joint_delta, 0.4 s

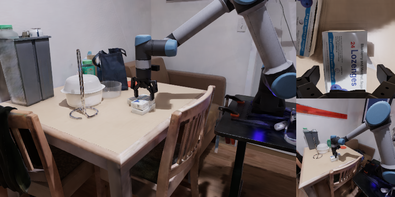R joints -165 -61 98 -127 -90 111, 559 291 67, -1 0 -100, -100 10 1, 85. Camera 45 1229 446, 44 -83 -34, -89 -46 0

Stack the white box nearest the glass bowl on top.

R500488494514500500501
